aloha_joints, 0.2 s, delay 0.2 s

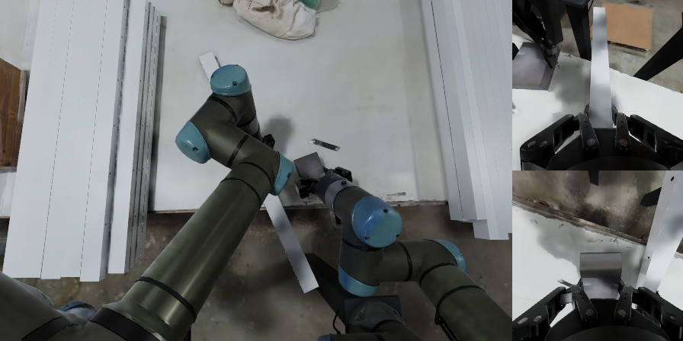R joints 89 -86 144 -172 -83 -16, 437 -140 52, 40 12 -91, -29 96 0, 67. L joints 56 -60 99 -115 -111 -53, 476 22 20, -39 -16 -91, -37 93 0, 47. Camera 354 37 758, 14 -2 -99, -3 -100 2
[0.969, -1.048, 1.727, -2.009, -1.939, -0.926, 0.53, 1.559, -1.501, 2.511, -3.004, -1.450, -0.272, 0.76]

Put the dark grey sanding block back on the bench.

[0.969, -1.048, 1.727, -2.009, -1.939, -0.926, 0.08, 1.346, -1.269, 2.219, -2.925, -1.394, -0.404, 0.31]
